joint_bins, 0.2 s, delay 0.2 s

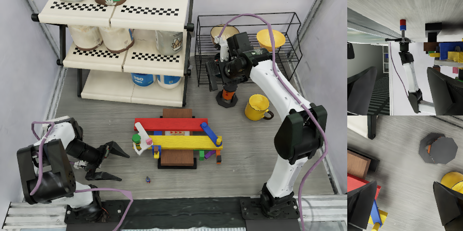R joints 16 104 99 -52 -4 -1, 415 -164 196, 50 25 -83, 35 -94 -7, 89. L joints 16 82 40 -74 37 -50, 132 212 98, -17 -68 -71, 97 -25 1, 80. Camera -193 21 953, 53 0 -85, -2 -100 -1

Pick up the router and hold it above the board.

124 139 121 142 130 127 223 128 128 128 128 128 128 197
